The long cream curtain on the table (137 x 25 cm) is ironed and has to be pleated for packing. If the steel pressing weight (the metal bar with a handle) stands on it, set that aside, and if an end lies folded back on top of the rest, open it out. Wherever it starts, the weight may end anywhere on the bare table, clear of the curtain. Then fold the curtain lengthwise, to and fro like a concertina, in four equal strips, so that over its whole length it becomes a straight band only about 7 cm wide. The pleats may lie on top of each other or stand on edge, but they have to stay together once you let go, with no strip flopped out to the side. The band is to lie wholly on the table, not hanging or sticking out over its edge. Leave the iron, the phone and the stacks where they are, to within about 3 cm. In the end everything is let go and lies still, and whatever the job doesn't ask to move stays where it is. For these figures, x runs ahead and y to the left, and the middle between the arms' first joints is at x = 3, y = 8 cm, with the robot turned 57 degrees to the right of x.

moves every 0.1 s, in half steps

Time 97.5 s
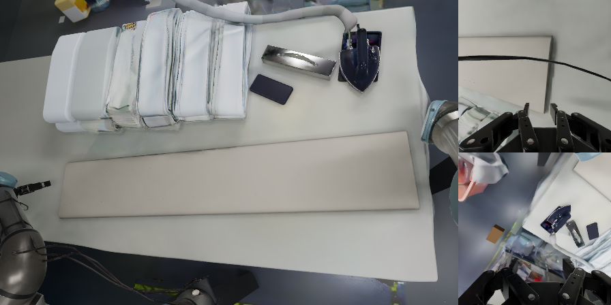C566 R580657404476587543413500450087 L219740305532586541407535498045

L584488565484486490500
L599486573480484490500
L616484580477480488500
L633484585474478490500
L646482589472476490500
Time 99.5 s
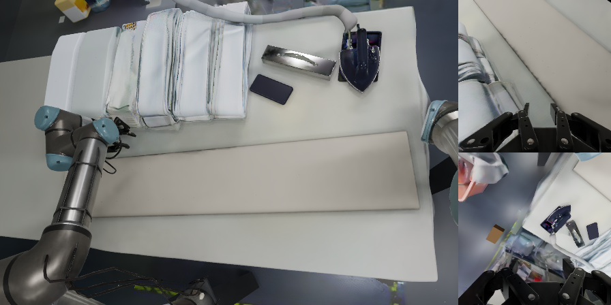C566 R580657404476587543413500450087 L328731339524597504441518421045

L696498456480454515500
L685500449482454516500
L675502442485454518500
L663504437487456517500
L651504434488456516500
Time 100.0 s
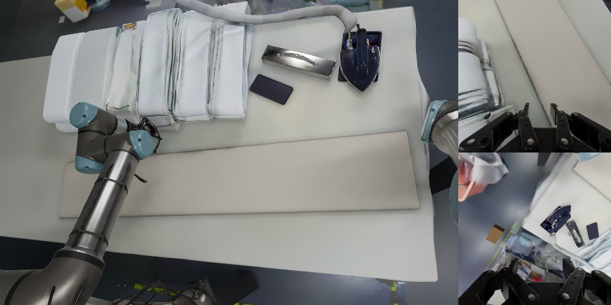C566 R580657404476587543413500450087 L356731332515599500460506408045

L640506432491458518500
L628508429493460517500
L616508429497462516500
L604510431498464513500
L592510433500466513500
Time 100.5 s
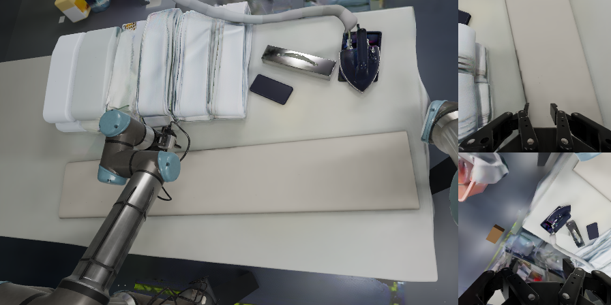C566 R580657404476587543413500450087 L375732321507600498480500402045

L579510439499468511500
L568510442501472510500
L559508447501476510500
L549508455501478508500
L540508462502482506500
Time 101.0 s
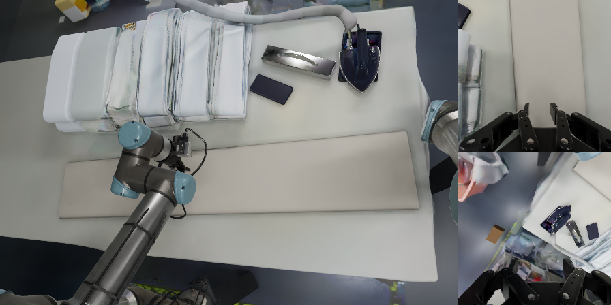C566 R580657404476587543413500450087 L385733313502600499494499400045

L530506469502486506500
L520504479501490504500
L513504487501494502500
L506502494
L503502497
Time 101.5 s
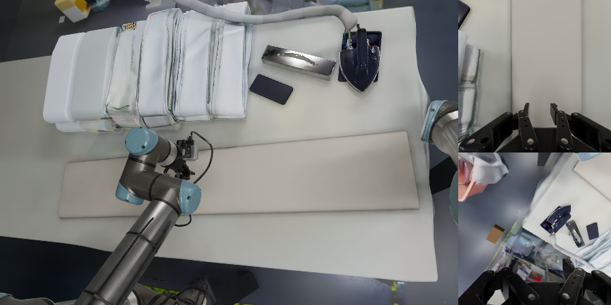C566 R580657404476587543413500450087 L388734310500600500499500400045

hold
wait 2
L499506511
L500512519
L499520530
L498520534
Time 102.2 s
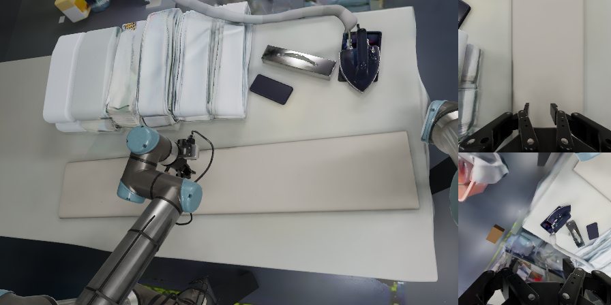C566 R580657404476587543413500450087 L388735311500600500500500400045

L499524536
L500526538
L500526540
L500524538
L500526538
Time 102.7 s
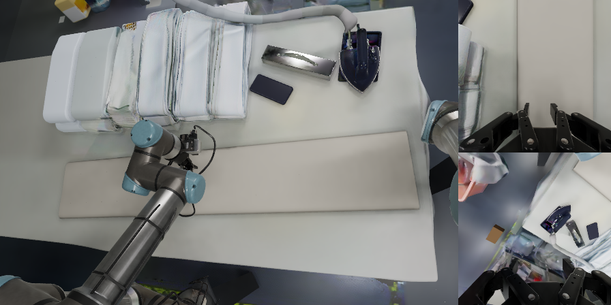C566 R580657404476587543413500450087 L389739317500600500500500400045

L499528536
L497530537
L498530534
L498532534
L498534532
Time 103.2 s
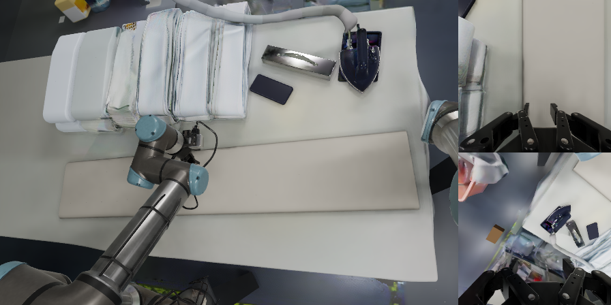C566 R580657404476587543413500450087 L389743322500600500500500400045

L498536532
L499534530
L498536528
L500536525
L499536523
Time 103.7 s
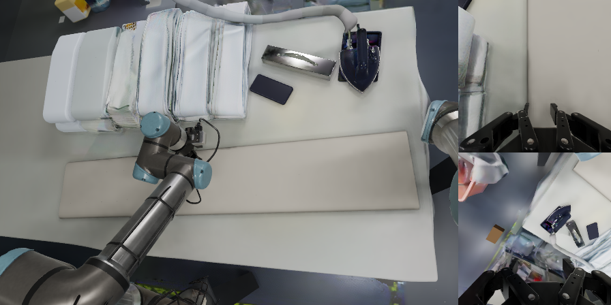C566 R580657404476587543413500450087 L389747326500600500500500400045

L499534521
L500530519
L499528515
L499526515
L498524513
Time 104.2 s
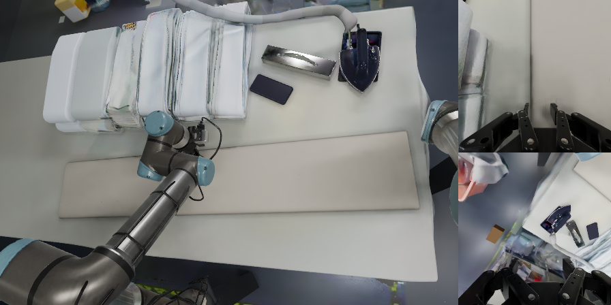C566 R580657404476587543413500450087 L389752329500600500500500400045

L497522511
L499522511
L499520509
L499518509
L499516509
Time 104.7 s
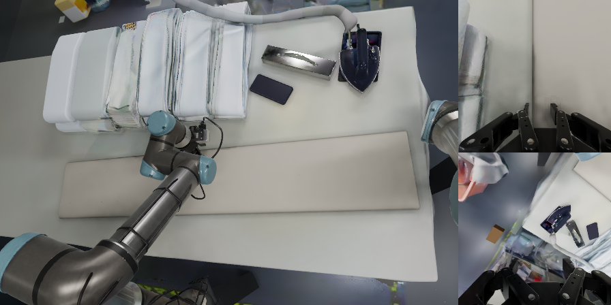C566 R580657404476587543413500450087 L389755330500600500500500400045

L499514509
L498512507
L497512505
L499512504
L499512503
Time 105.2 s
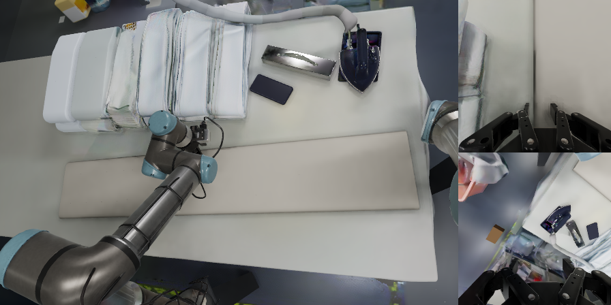C566 R580657404476587543413500450087 L389757331500600500500500400045

L499510503
L498510501
L498510501
L498510501
L498510501
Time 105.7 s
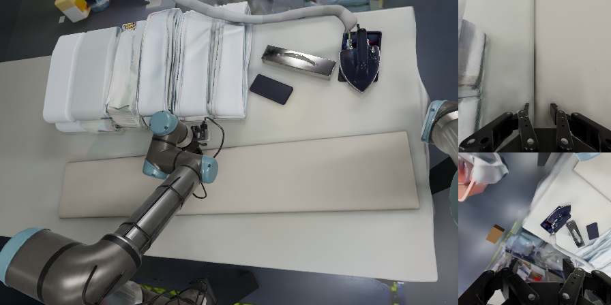C566 R580657404476587543413500450087 L389758331500600500500500400045

L498510501
L497512499
L497510499
L497510499
L497510499
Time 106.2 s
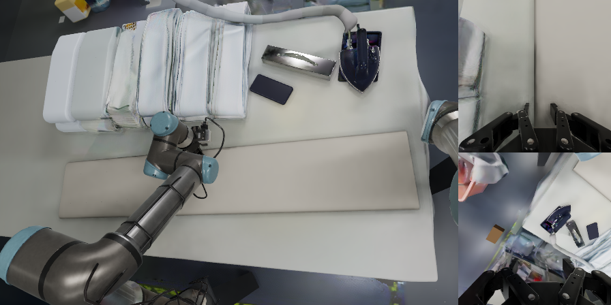C566 R580657404476587543413500450087 L389759331500600500500500400045

L497508499498500501460
L497506499498500501460
L497506499498500501460
L497504499
L498504501500500500463
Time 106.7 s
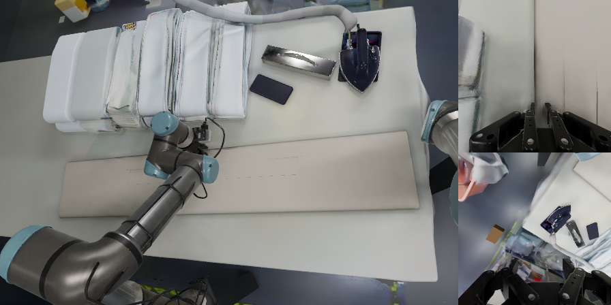C566 R580657404476587543413500450087 L389760331500600500500500400016

L499504498500500500477
L499504496500500500491
L499502498500500500491
L499502498500500500491
hold
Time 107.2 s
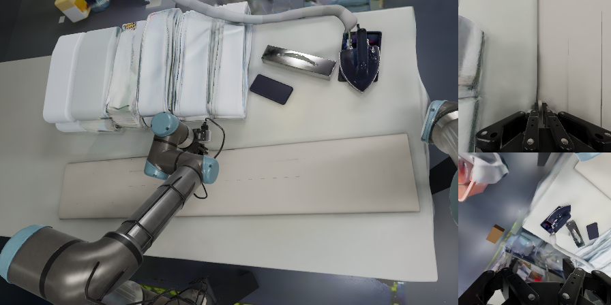C566 R580657404476587543413500450087 L389760331500600500500500400009

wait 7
L499488496
L499478492
L499466490
L500456487
L501462489
L501460489
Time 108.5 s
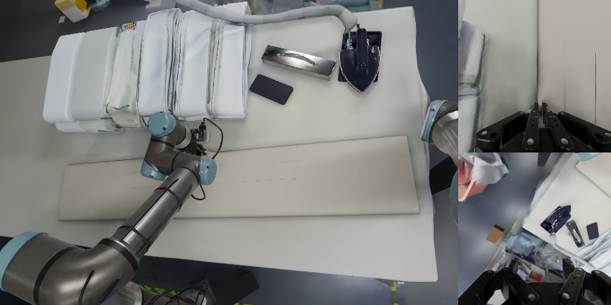C566 R580657404476587543413500450087 L388756329500600500500500400009

L502460487
L502456487
L501452485
L503460489
L503460489
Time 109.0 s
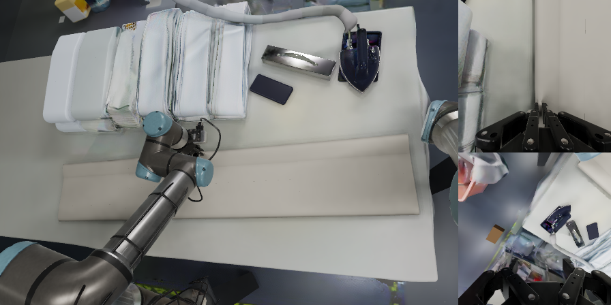C566 R580657404476587543413500450087 L388750327500600500500500400009

L503458489
L502454487
L502452487
L503460491
L503460489
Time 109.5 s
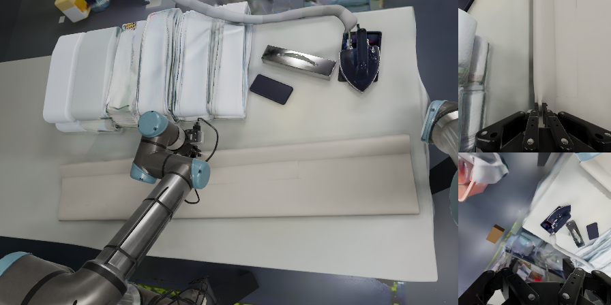C566 R580657404476587543413500450087 L388745325500600499500499400009

L503458489
L503454489
L502452487
L503458491
L503458491
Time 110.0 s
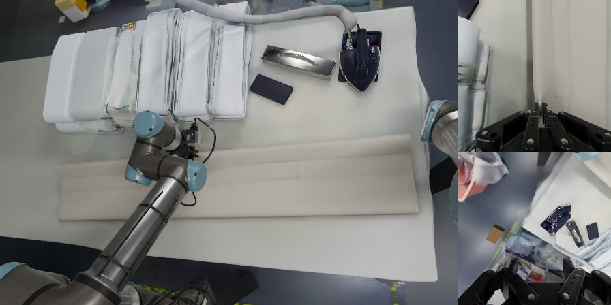C566 R580657404476587543413500450087 L388739323500600499500499400009

L503456489
L503454489
L502450487
L501450485
L503448484
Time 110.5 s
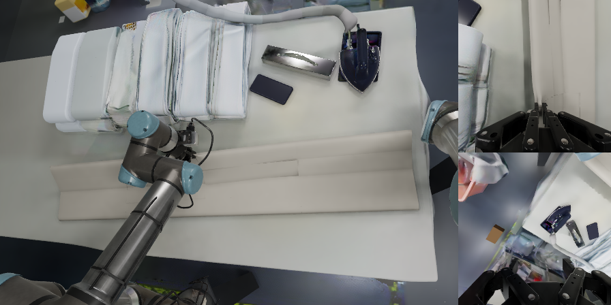C566 R580657404476587543413500450087 L388734320500600499500499400009

L503448482
L503448482
L502458487
L502458487
L501458485
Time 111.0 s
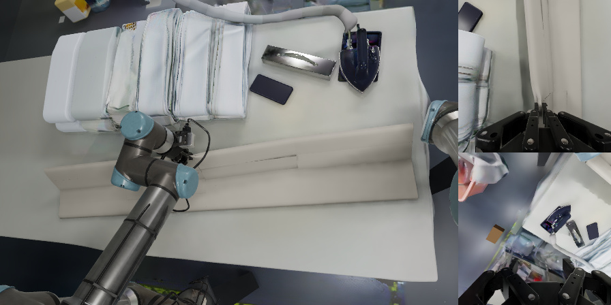C566 R580657404476587543413500450087 L388727317500600499500499400009

L503456482
L502452480
L503452478
L503452478
L503452476
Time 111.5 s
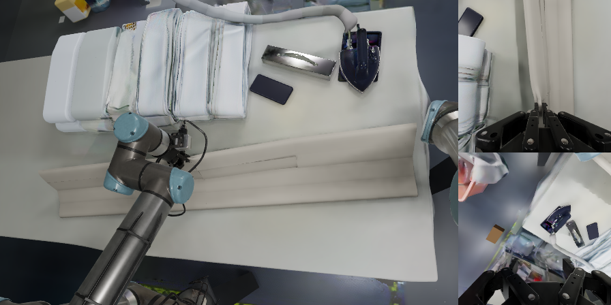C566 R580657404476587543413500450087 L388722314500600499500499400009

L503452476
L502460480
L501462479
L503462476
L502462474
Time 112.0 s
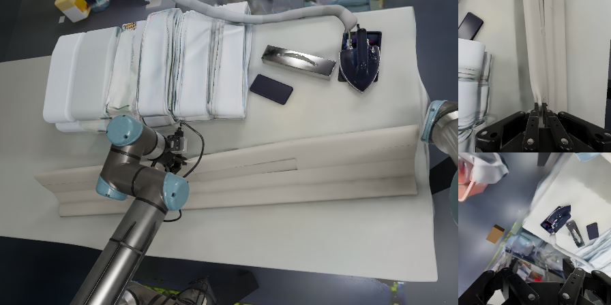C566 R580657404476587543413500450087 L388716310500600499500499400009

L503460472
L502464468
L501464464
L500466462
L502468460
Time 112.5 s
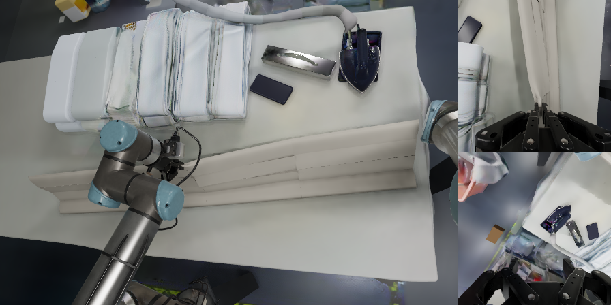C566 R580657404476587543413500450087 L388711305500600499500499400009

L502474468
L502480466
L501486464
L502488460
L501490458
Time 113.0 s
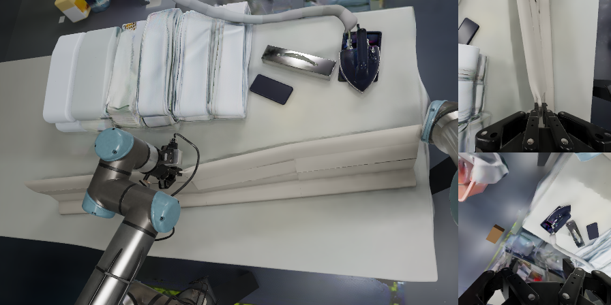C566 R580657404476587543413500450087 L388708299500600499500499400009

L502492466
L501498464
L503502463
L502506460
L503508457
